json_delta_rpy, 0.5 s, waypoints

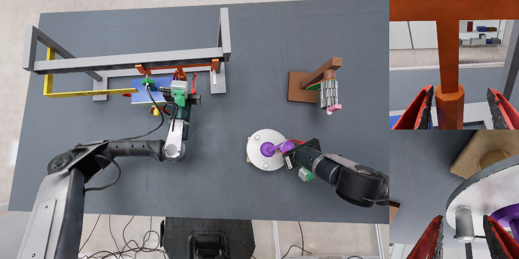R 340 -259 116, 41 22 -88, -45 89 2, 35. L 548 52 196, 99 -13 -6, -13 -99 -3, 50. Camera 304 -8 717, 15 7 -99, -2 -100 -7

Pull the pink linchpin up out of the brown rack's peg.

{"right": {"position": {"x": -13.1, "y": -20.3, "z": 28.6}, "rotation": {"roll": 2.4, "pitch": 0.6, "yaw": -10.8}, "grip": 0.36}, "left": {"position": {"x": 0.0, "y": -0.1, "z": 0.0}}}
